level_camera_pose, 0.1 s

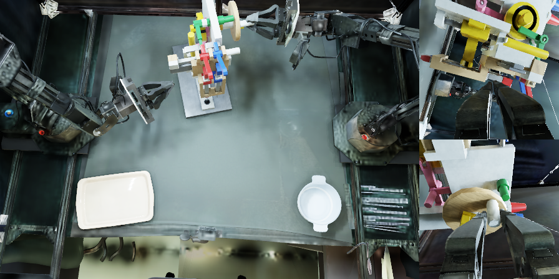R 98 708 510, -100 1 -1, -1 -100 1, 16. L -111 784 371, 84 0 54, -20 -93 31, 0. Camera 972, -1 96 27, 100 1 0
R524677378400501499499400501016 L472696343584500554480407531000

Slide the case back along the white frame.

R523674382400500500500400501000
